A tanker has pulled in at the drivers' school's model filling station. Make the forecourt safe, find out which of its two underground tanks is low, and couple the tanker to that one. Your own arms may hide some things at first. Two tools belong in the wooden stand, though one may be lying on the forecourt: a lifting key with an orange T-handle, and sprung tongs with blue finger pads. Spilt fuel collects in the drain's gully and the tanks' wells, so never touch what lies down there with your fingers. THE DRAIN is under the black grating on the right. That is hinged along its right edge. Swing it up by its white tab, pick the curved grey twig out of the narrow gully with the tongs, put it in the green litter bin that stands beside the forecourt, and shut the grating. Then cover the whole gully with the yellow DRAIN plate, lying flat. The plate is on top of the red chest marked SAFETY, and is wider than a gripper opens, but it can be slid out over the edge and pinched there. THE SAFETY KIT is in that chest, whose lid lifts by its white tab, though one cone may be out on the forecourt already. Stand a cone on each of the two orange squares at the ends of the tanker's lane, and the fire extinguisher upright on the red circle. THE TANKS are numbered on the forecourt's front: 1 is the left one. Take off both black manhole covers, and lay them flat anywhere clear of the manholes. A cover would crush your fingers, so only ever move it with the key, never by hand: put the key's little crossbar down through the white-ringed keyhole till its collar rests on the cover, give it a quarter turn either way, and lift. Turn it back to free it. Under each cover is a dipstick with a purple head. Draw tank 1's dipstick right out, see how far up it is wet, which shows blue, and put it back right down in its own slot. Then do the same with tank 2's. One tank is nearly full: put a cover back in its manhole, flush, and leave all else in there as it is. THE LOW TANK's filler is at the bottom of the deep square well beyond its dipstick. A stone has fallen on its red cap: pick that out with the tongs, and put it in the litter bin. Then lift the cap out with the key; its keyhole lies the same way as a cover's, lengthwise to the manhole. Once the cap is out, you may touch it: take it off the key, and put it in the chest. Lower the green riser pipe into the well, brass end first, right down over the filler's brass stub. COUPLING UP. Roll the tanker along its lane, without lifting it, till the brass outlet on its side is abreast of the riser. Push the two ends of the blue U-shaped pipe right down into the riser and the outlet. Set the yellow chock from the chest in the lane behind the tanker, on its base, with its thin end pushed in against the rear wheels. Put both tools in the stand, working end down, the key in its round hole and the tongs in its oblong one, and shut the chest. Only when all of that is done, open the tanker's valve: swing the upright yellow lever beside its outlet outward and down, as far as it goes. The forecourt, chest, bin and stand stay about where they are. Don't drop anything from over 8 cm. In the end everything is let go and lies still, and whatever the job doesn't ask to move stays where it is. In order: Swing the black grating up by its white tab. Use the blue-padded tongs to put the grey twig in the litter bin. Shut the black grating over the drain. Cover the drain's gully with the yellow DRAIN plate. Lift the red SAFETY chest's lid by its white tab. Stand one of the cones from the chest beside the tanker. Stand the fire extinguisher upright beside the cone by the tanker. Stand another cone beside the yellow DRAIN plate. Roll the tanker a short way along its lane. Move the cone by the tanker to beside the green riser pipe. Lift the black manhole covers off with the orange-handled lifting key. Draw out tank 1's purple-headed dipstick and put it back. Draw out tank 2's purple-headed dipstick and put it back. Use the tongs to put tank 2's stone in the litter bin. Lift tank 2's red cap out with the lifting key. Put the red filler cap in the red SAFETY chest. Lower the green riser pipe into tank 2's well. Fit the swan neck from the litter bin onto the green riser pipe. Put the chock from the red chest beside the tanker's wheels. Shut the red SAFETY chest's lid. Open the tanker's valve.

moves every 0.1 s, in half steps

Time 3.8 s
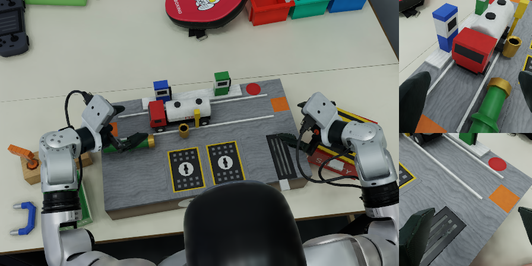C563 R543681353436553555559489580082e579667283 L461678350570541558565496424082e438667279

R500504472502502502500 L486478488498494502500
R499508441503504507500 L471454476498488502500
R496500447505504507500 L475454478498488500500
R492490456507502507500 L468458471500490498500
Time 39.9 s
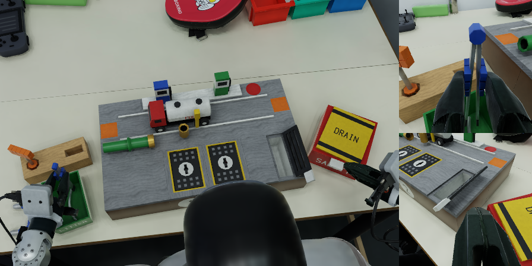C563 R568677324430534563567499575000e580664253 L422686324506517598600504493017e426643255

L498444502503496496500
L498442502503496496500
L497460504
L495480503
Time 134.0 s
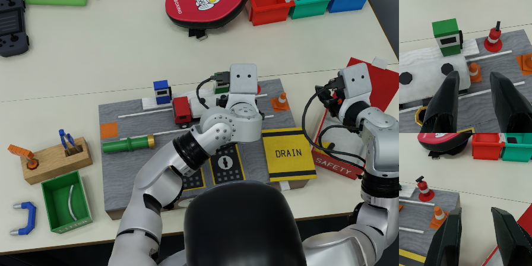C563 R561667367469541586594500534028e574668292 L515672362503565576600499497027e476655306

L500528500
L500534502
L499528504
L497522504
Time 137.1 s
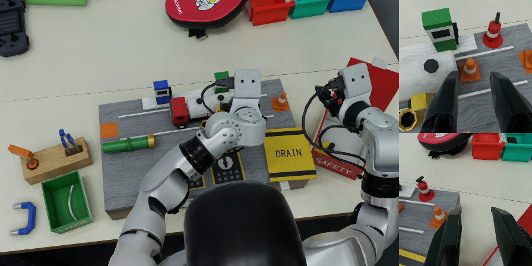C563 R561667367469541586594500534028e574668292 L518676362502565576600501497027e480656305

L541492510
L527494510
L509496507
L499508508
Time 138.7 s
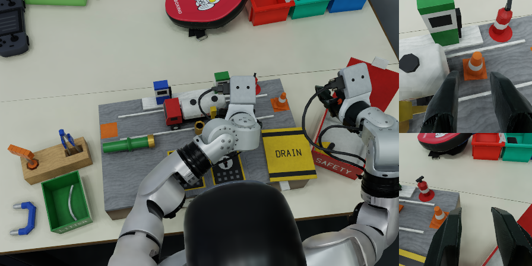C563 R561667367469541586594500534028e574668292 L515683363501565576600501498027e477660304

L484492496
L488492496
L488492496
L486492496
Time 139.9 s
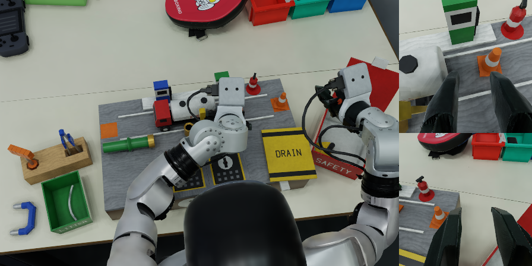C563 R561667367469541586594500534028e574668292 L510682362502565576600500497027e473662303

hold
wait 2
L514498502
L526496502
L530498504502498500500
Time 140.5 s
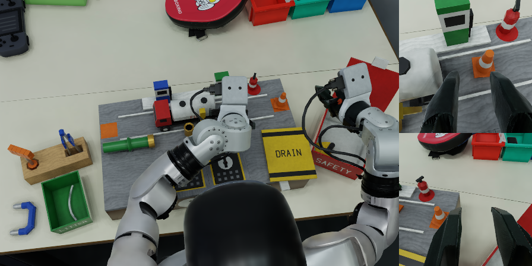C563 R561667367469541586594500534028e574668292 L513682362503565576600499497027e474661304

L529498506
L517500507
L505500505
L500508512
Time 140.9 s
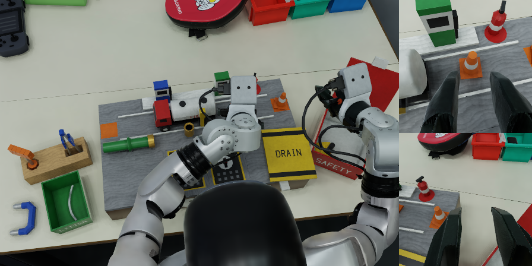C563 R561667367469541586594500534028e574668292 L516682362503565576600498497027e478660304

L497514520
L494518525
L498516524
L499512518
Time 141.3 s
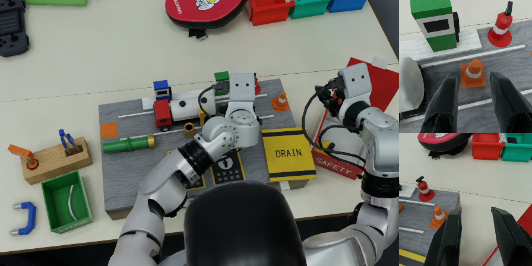C563 R561667367469541586594500534028e574668292 L516684366503565576600498498027e478659304

L498512516
L498510516
L500508516
L498508514
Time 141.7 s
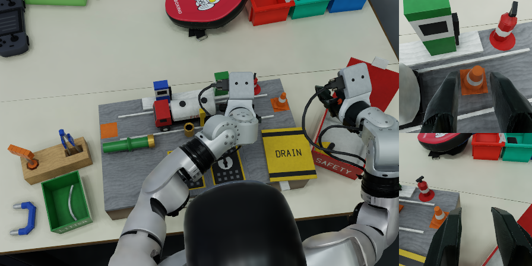C563 R561667367469541586594500534028e574668292 L516686368503565576600498498027e480658304

L498508512
L498506512
L499502508
L497500506
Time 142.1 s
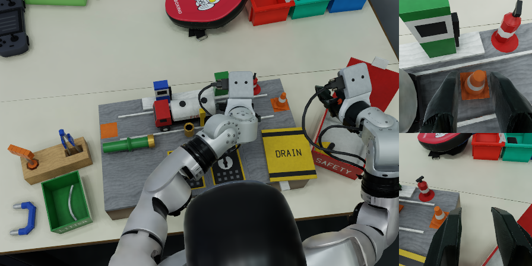C563 R561667367469541586594500534028e574668292 L516687369503565576600498498027e481657305

L500498502503500505479
L500498502503500505479
L497498504503500505490
L497498504501500504493
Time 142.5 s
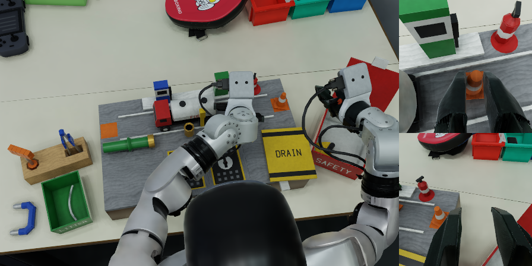C563 R561667367469541586594500534028e574668292 L516687370502564576600499498014e481657304

L498498502502500502493
L500500500502500502493
hold
hold
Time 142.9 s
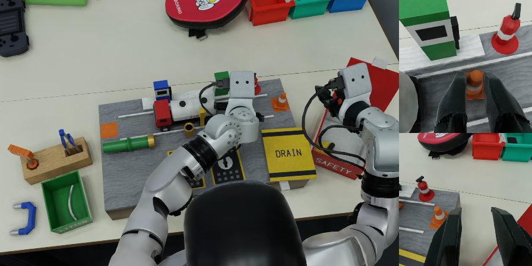C563 R561667367469541586594500534028e574668292 L516687370502564577600500498014e481657305

hold
hold
L502490498
L504480499498500498490
L505436495508500499490
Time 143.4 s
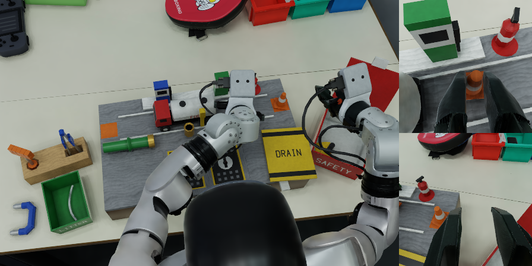C563 R561667367469541586594500534028e574668292 L516686370501563577600501498014e481657305

L505398493518502501490
L484380487526502502490
L458384486526502502490
L438412483524502502490
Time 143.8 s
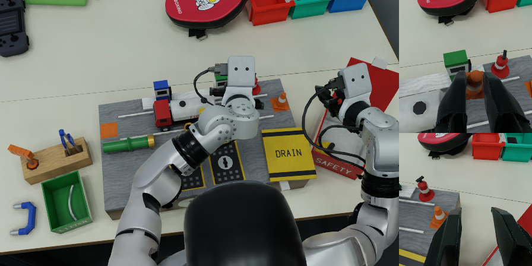C563 R561667367469541586594500534028e574668292 L511666369500550586600503499014e475654306

L434440480520502501490
L436456478518504501490
L458470486512502500490
L453478487512502500490
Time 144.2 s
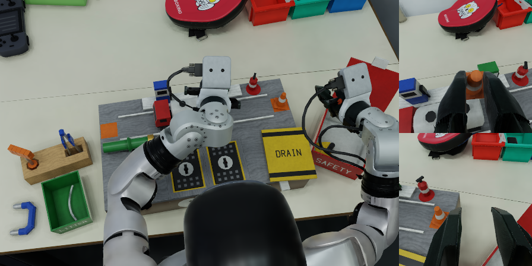C563 R561667367469541586594500534028e574668292 L500659366499541591600505499014e464656304

L442486485514502500490
L421486484518500501490
L423486485522502501490
L425488485526502502490
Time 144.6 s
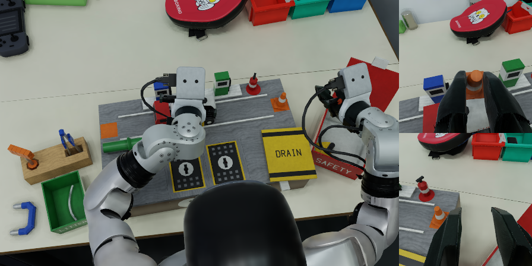C563 R561667367469541586594500534028e574668292 L487659363499533594600507499014e453660299

L433490488524500502490
L437490489526502500490
L429494489530500500490
L442494493524498502490
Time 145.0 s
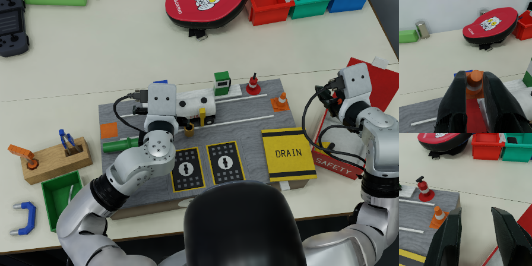C563 R561667367469541586594500534028e574668292 L475662361499521598600509500014e442664288

L444490494528500502490
L438496493530500502490
L427502489536498503490
L435498490538500504490
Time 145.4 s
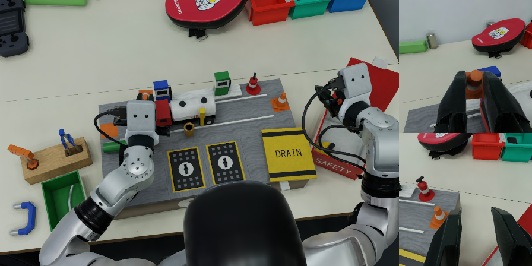C563 R561667367469541586594500534028e574668292 L466665358499507600600510500014e437667278

L438500493518498503490
L438504495498496502490
L444508496482498497490
L446522494473498492490
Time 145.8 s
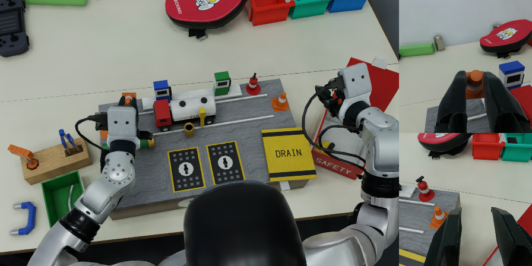C563 R561667367469541586594500534028e574668292 L457666357500508600599511500014e433665272

L450526495469496491490
L454526493469496493490
L458524494469496493490
L460522494471496494490
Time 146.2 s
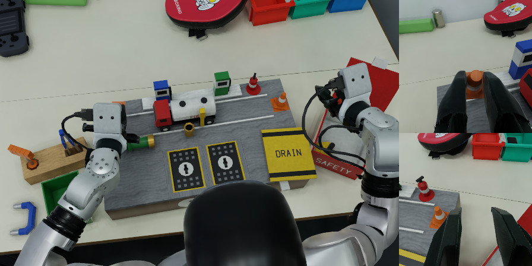C563 R561667367469541586594500534028e574668292 L451672356500526597600508498014e431660270

L464522497471496494490
L464522495471496494490
L464526495469496493490
L467526493469496493490
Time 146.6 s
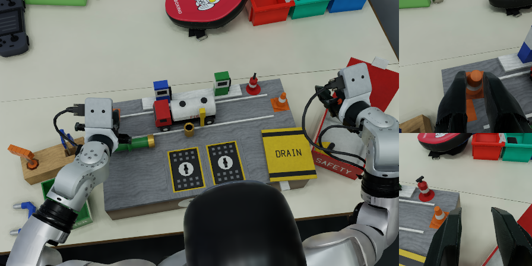C563 R561667367469541586594500534028e574668292 L447676356500543590600505497014e430657272

L468530495469496493490
L473534492469496493490
L477534493471496494490
L483530493473498494490
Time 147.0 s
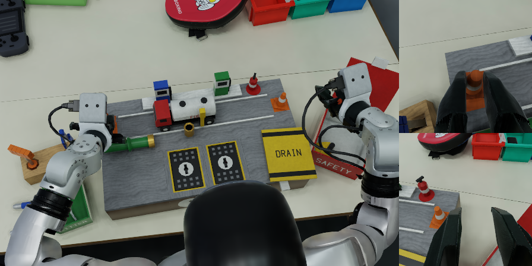C563 R561667367469541586594500534028e574668292 L444681355501557582600502497014e430654275

L487526494477498495490
L488514496487496494490
L490514497493496495490
L494510499
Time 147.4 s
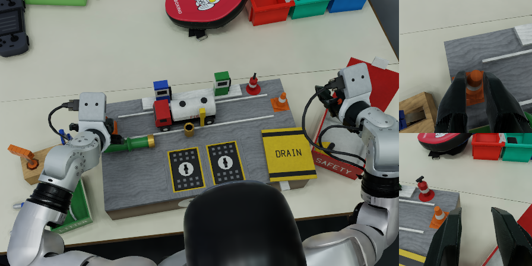C563 R561667367469541586594500534028e574668292 L443685355502564577600501497014e430654277

L494512499
L492512501
L488506502
L488500502
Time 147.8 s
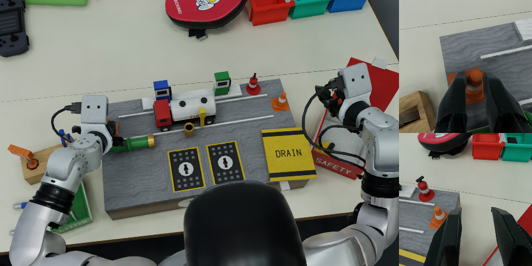C563 R561667367469541586594500534028e574668292 L444687355503564577600499496014e431655277

L488498500
L488498500502496500514
L490498501502496500509
L490496501500496500506
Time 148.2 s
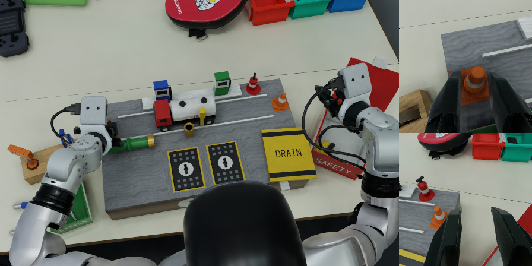C563 R561667367469541586594500534028e574668292 L443688354503564577600499497023e431655277

L494492501
L496494501
hold
hold
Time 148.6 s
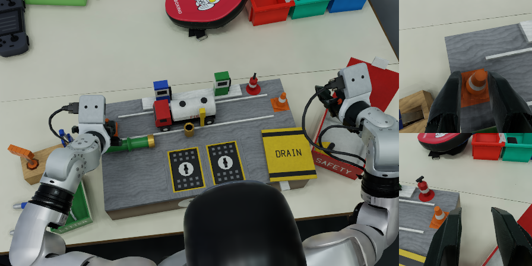C563 R561667367469541586594500534028e574668292 L442687355502564577600500498023e431655277

hold
hold
hold
L500490486
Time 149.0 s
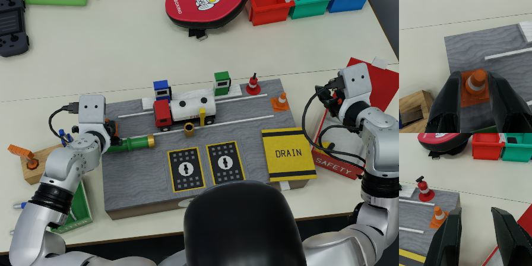C563 R561667367469541586594500534028e574668292 L442687355502564577600499498023e430654276

L500478472
L504470462
L508470463
L502468462495514507500
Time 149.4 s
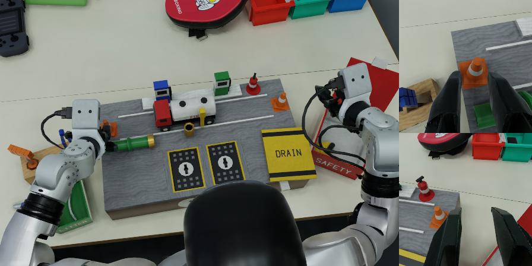C563 R561667367469541586594500534028e574668292 L441683349501564577600500499023e428652272

L494468461487524516500
L477476462482530524500
L468484467480532525500
L456494471479530529511
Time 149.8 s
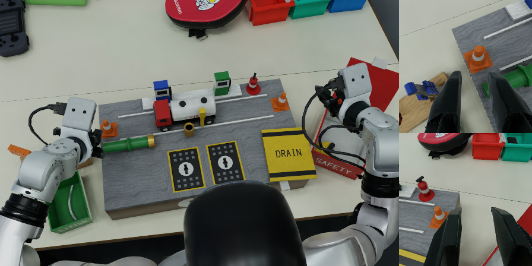C563 R561667367469541586594500534028e574668292 L438676343506570571597512479025e427643269

L451498475478530529511
L449504478478528529506
L447508478475528531500
L446510480475528531500
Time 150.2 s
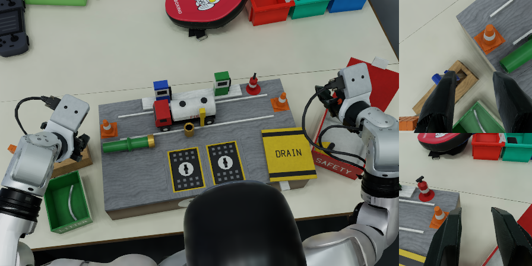C563 R561667367469541586594500534028e574668292 L433674340508578562590522462033e427638269

L446510482477528531500
L450512483477528531500
L452512483477528531500
L454510485477528533500
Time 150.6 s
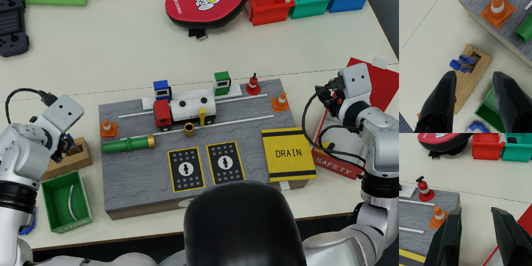C563 R561667367469541586594500534028e574668292 L425674338504586551575531441033e427635270

L457512488477530531500
L461512488477530531500
L463512489477530531500
L465512489477532531500
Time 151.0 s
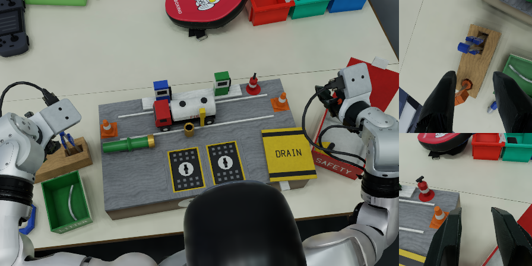C563 R561667367469541586594500534028e574668292 L420674337499591542559535427033e428635272

L467512489478532529500
L467512489478530529500
L469512491476530529500
L469512491475532531500
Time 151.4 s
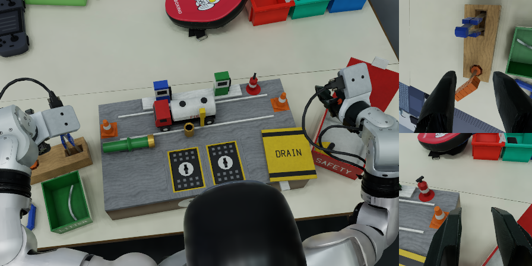C563 R561667367469541586594500534028e574668292 L415675335490594532536533413033e428635275

L469512491477532531500
L467512489477530531500
L469514491478530529500
L469514493476532529500
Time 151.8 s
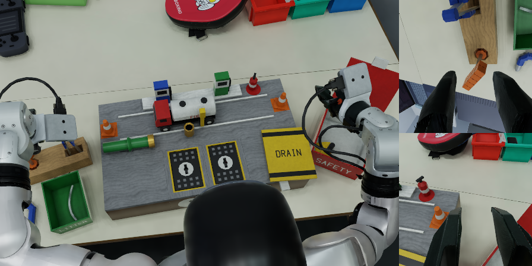C563 R561667367469541586594500534028e574668292 L410676335480595524513527405033e429635278

L469514491476532529500
L469516491475530531500
L469518491475530531500
L472518496478530529500
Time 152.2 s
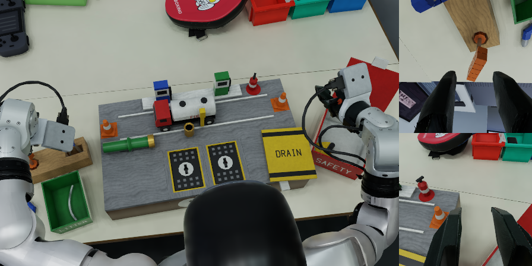C563 R561667367469541586594500534028e574668292 L407678334470594518494517402033e430635280

L476516496480526525500
L481514495485520520500
L482514495485520520500
L482516495485520520500
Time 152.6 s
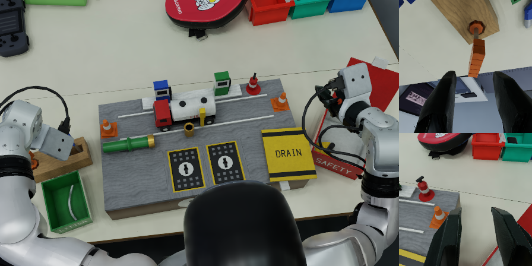C563 R561667367469541586594500534028e574668292 L403680334460590516477507403033e431635282

L482516497483520522500
L488512498488514514500
L492508497493506509500
L495504495495502505500
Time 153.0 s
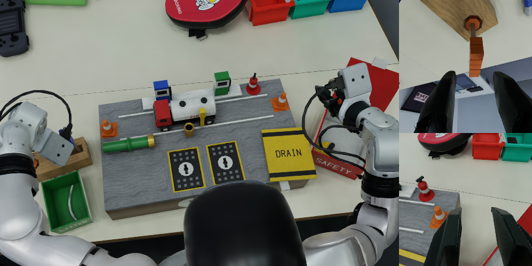C563 R561667367469541586594500534028e574668292 L402681334456588515469501405033e431636283

L495504495
L495504495
L495504495
L496504497
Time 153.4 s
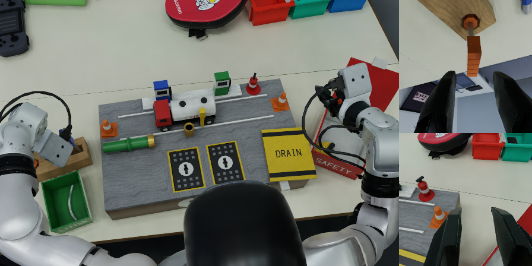C563 R561667367469541586594500534028e574668292 L401681334455588514469499405033e431636283

hold
hold
hold
hold
L492512501500500498500
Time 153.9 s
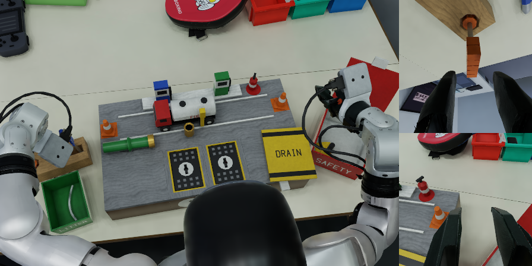C563 R561667367469541586594500534028e574668292 L401682334454588514469498405033e431636283

L486524502
L486522500500500498500
L486522500
L486520500
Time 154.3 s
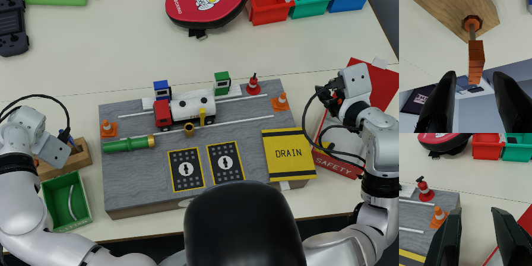C563 R561667367469541586594500534028e574668292 L399685335455588515468500405033e432637284

L488520500
L488518498
L490518499
L490518497
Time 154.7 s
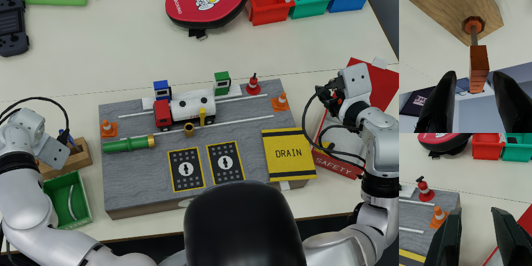C563 R561667367469541586594500534028e574668292 L398688335456588515468500405033e433639286

L490512497
L492510497
L494510497
L496506497
